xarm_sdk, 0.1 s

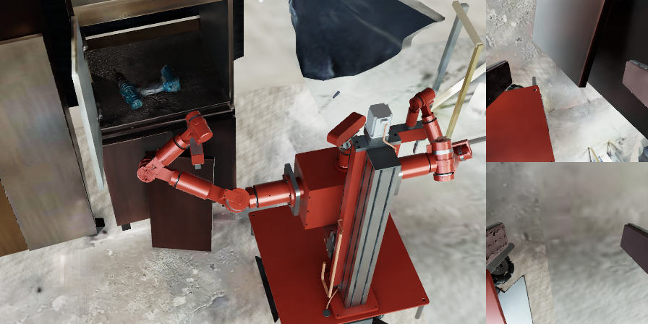R 369 -415 -338, 0 -1 -100, -1 -100 1, 94. L 315 471 -39, 28 -4 -96, 96 -8 28, 94. Base. Head 33 13. Camera -1435 716 2032, 62 -15 -77, -23 -97 0
right.set_servo_cartesian([369.1, -414.9, -337.6, 179.6, 0.0, -0.4])
right.set_gripper_position(850)
left.set_servo_cartesian([314.7, 470.6, -38.6, 163.6, 1.0, 84.9])
left.set_gripper_position(849)
base.move(0.0, 0.0, 0.0)
head.move(32.9, 13.4)

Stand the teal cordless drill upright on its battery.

right.set_servo_cartesian([369.2, -415.1, -337.6, 179.6, 0.0, -0.4])
left.set_servo_cartesian([314.7, 470.6, -38.5, 163.7, 1.0, 85.0])
base.move(0.8, -2.6, -0.4)
head.move(32.8, 13.4)
